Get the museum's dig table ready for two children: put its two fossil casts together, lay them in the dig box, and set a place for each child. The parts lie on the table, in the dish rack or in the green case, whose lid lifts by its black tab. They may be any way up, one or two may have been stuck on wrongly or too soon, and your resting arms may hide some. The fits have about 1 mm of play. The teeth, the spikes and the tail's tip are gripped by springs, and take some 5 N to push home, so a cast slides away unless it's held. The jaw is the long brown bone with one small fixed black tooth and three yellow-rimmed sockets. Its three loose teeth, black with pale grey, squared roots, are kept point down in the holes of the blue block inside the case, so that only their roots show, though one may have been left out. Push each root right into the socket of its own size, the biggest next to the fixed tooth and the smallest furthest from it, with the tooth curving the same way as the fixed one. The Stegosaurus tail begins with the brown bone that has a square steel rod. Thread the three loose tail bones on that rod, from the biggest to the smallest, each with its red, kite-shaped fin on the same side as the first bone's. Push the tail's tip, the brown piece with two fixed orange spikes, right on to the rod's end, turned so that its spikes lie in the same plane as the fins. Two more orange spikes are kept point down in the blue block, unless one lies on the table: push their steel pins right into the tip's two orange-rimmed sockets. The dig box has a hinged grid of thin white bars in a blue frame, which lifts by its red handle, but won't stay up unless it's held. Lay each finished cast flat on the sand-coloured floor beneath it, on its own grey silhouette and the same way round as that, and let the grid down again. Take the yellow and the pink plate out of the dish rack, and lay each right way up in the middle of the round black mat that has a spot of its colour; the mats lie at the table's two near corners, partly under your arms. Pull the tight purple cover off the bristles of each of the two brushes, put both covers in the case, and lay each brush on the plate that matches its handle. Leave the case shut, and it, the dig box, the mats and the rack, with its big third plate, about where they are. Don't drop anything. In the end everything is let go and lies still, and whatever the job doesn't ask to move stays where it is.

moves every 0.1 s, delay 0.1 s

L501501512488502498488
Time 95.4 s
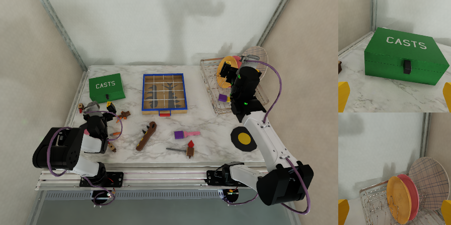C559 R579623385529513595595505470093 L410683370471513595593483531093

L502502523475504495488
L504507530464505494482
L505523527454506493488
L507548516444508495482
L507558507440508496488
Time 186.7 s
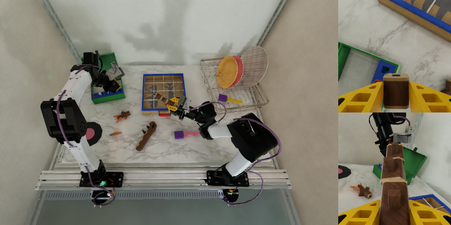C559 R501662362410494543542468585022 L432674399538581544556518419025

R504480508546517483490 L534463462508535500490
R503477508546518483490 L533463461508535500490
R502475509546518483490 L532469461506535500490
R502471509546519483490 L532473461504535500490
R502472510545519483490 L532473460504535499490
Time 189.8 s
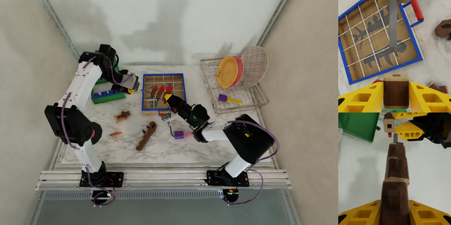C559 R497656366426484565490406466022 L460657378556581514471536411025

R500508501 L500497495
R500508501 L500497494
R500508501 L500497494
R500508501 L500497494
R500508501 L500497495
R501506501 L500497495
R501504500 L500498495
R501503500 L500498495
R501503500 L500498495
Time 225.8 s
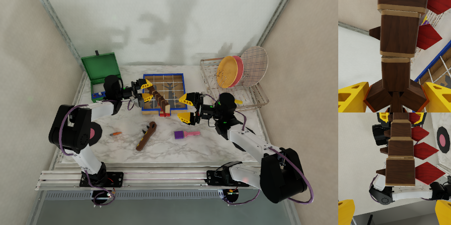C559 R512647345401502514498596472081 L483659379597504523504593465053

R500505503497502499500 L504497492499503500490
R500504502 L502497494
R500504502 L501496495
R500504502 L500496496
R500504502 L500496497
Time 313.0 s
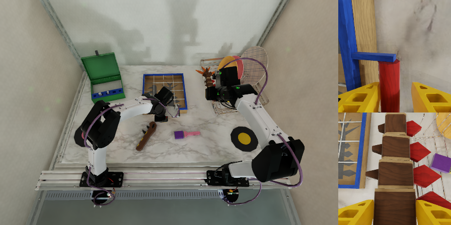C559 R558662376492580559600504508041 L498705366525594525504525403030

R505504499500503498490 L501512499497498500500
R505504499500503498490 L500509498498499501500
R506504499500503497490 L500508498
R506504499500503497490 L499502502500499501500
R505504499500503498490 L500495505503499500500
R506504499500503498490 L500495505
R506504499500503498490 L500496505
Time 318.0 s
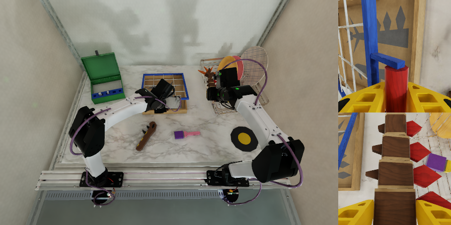C559 R559663376496580560600502504041 L498679374524582552505553415018

R505488478502500500490 L501427540529498499500
R507486452499499500490 L501431545529498499500
R492501461 L502432549529499499500
R476520482499499499490 L502433553530499499500
R461546513 L502436557530499500500
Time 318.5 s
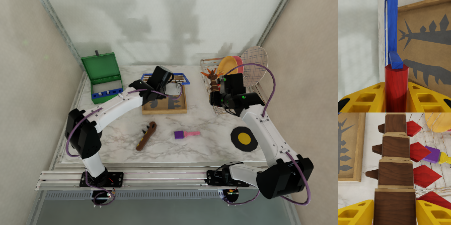C559 R560660367496578562600502504041 L497656387523563574504575434018

R455559533 L501438560531498500500
R452548550503503501490 L504442562531500499500
R448531560510504503490 L506446563531502498500
R440519556512503504490 L506454557528502498500
R434510552512503505490 L506461551525502498500
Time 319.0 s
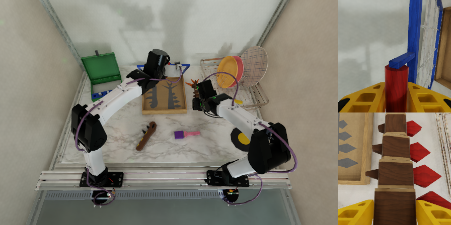C559 R541686377498584555600498506041 L496636409523537590503592462018

R431503541509503503490 L507471539520502498500
R432502529505504501490 L507476530517502498500
R436503521504504500490 L507482520512501497500
R442508516502504499490 L507486514510501496500
R466519509501504498490 L508487511509501496500
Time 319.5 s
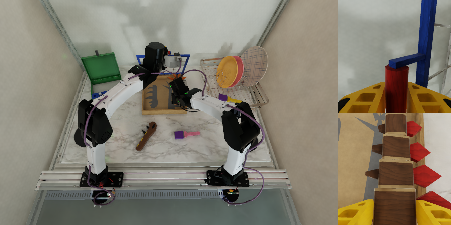C559 R514688388494580560600502507041 L496632417523527594502596472018

R486528505500504497490 L508488510508502497500
R501525502500504497490 L503492508507500499500
R502519504501504498490 L499495505505499501500
R502514504501502497490 L499495505505499501500
R501511505501500496490 L500495505505500501500
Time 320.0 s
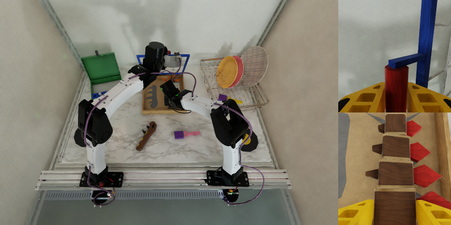C559 R508694388496580560600502505041 L496632417523527594502596472018

R501511504501500496490 L500495505505500501500
R501511503500501497490 L500495505505500501500
R501509501499501499490 L500495505505500501500
R501506499498500501490 L500495505505500501500
R501506499 L500495505505500500500
R500506499 L500495505504500500500
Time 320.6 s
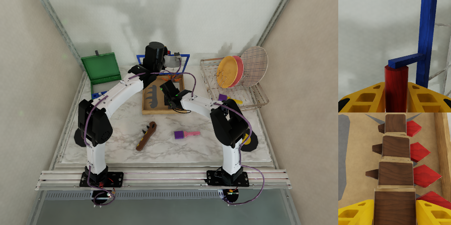C559 R508694389496579561600502505041 L496632417523526594502596473018

R498505499 L500495504504500500500
R498505499 L501496504503500500500
R498504499 L501496504503500500500
R499504500 L500496504503499500500
R499504500 L500496504503499500500
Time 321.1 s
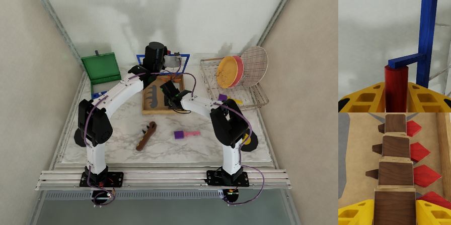C559 R508694388495580560600502505041 L496631417523526594502596473018

R499504500 L500496504503500500500
R499503500 L500496504503500500500
R499503500 L500496504503500500500
R499503500 L500496504503499500500
R499503500 L500496504503500500500
R499503500 L500496504503500500500
R499503500 L501496504503500500500
R500503500 L501495504503500500500
R498514503501501499490 L500496504503500500500
R497524506503502498490 L500496504503500500500
R497531506503502497490 L500496504503499500500
R501532504503502496490 L500496504503499500500
R502523503503502497490 L500496504503500500500
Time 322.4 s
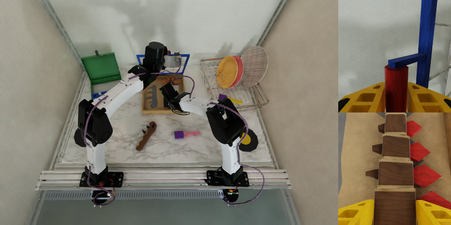C559 R507701389495580560600503505041 L496631417523526594502596473018

R501514505505502498490 L500496504503500500500
R499506506505501498490 L501496504503500500500
R500505504504500496490 L500496504503499500500
R501504502503500496490 L500496504503500500500
R502503501502501496490 L500496504503500500500
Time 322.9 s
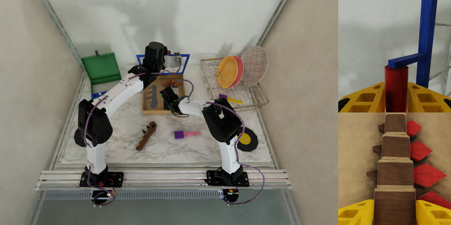C559 R507705390495579561600503504041 L496631417523526594502596473018

R503501498500501497490 L501496504503500500500
R504499495498500498490 L500496504503499500500
R504499495498500498490 L500496504503499500500
R504499495498500498490 L500496504503499500500
R504500495498500498490 L500496504503500500500
R504500495498500498490 L500496504503500500500
R504500495498500498490 L500496503503500500500
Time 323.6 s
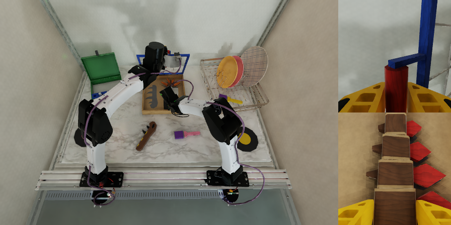C559 R507705390495579561600503504041 L496631417523525594502596473018

R504500495498500498490 L500496503
R504500495498500498490 L500497503
R504500495498500498490 L501496502
R503499495 L501497502
R503499496 L500497502
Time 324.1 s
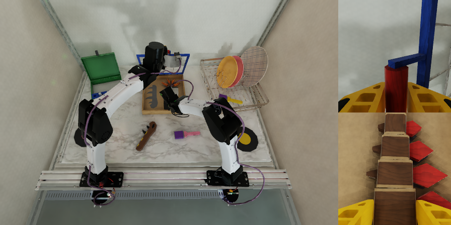C559 R507706390495579561600503504041 L496631418523525594501597474018

R503499496 L500497502
R503499496 L501497502
R503499496 L501497502
R503499496 L500497502
R503499496 L500497502
R503499496 L501497502
R502499497 L501497502
R501498498 L500497502
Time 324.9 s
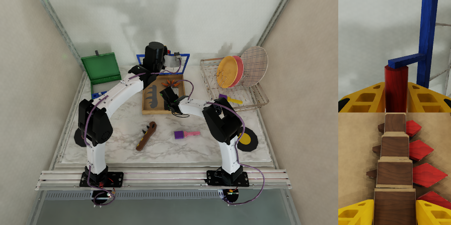C559 R508706389496580560600502504041 L496631418523525594501597474018

L500497502
L501497502
L501497502
L501497502
R500499500500500500514 L501497502
R500499500500500500513 L500497502
R500499500500500500512 L500497502
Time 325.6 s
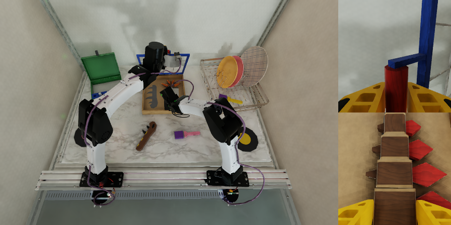C559 R508705388496580560600501504047 L496631418523525594501597474018

L500497501
L500498501
L500498501
R496476504502500501500 L503502502
R493451507504500502500 L505507504501499500500
R512444504503499501500 L505507503
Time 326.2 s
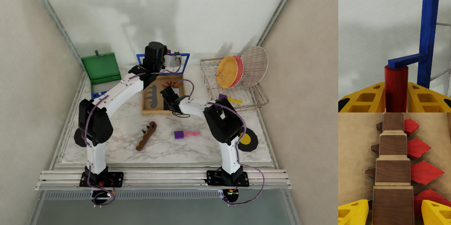C559 R509704388497581559600501504053 L496631418523524595501597475018

R531447500502498499500 L505507502
R553464496502498499500 L505518477491500500500
R566483495501498499500 L505529454482500499500
R571496488499497498500 L503543436474499499500
R565494485499495499500 L502553427469499500500
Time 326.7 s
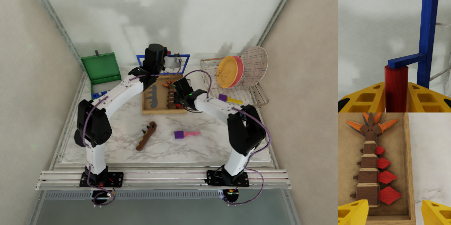C559 R529686385499579562600501501053 L496634412522528593502596471018

R556479475500493500500 L504560425466501499500
R551469467499493500500 L506566424464502499500
R546455466500492500500 L504571426463502499500
R543449467500492500500 L503576428462501500500
R532465489495493500500 L502586430461501501500
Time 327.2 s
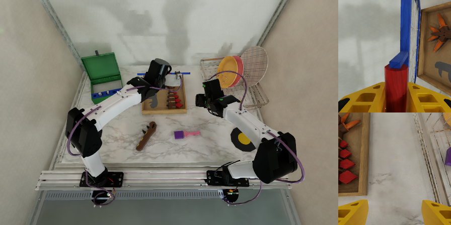C559 R552672374499576565600501500053 L497649394523551583503585447018

R520479510491492499500 L501595432459501502500
R505490523492492499500 L500600435458500503500
R499499521493492500500 L499603439457500503500
R496505511494494501500 L497597451461499502500
R496503509496497503500 L494592460464498501500
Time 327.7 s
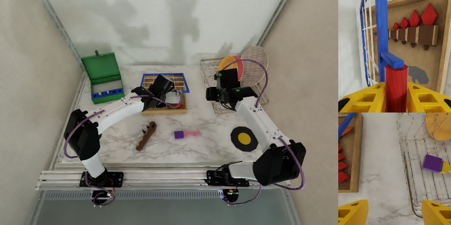C559 R560662376498579562600500503053 L497672377524576561504562422018

R496501509498497502500 L498578469470499500500
R497502509499497502500 L501565478476499499500
R496503506499498502500 L501552483480499499500
R495505502 L500544485483499499500
R496505502 L501537488485499499500
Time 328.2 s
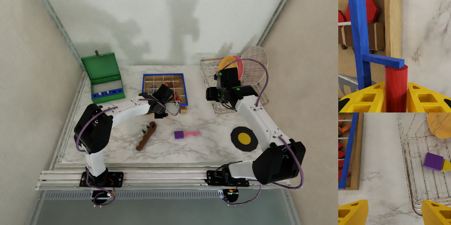C559 R560662375497580560600501503053 L498696369525590536504536407018

R496505502 L502533490487499499500
R497504502 L502527492488499499500
R496503503 L504522494490499498500
R497503503 L504515495492499498500
R497503503 L505511496493499498500
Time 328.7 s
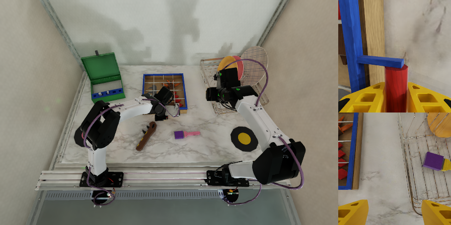C559 R560662375497580560600501503053 L498704368525592529504529404018

R497503503 L504507496494500498500
R496503503 L504506496495501499500
R497503503 L504504496496500499500
R497503503 L504504496495499498500
R497503503 L502501497497500499500
R497503503 L500499499499500500500
R497503503
R497503503
R496503503
R497503503
R497503503
R497503503
R496503503
R497503503
R497503503
R497503503
R496503503
R496503503
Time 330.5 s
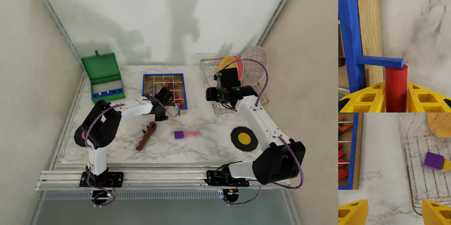C559 R560662375497580560600501504053 L498705368525593527504527404018

R496503503
R497503503
R497503503
R497503503
R497503503 L500501499499500500517
R498503503 L500501499499500500517
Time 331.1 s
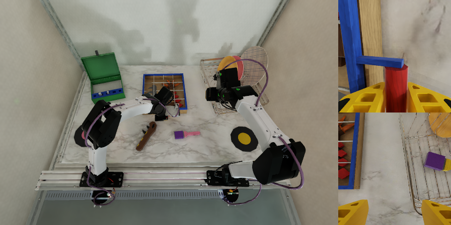C559 R560662375497580560600501504053 L498705368526593527504527404020

R498503503 L499502498499499500512
R498503503 L497506493497498501500
R497503503 L497506493497498501500
R497503503 L497506494497498501500
R498503503 L489488485496498502500
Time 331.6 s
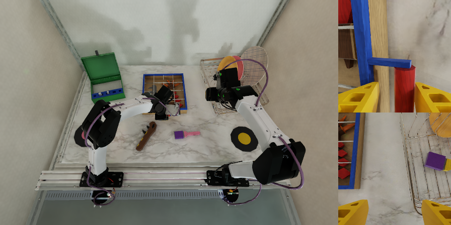C559 R559662375496580560600502504053 L499703369527592529503529404034

R498503503 L481469476495497502500
R498503503 L467464479498490498500
R498503503 L455463484502483494500
R498503503 L438480492505473489500
R498503503 L430499499506466486500
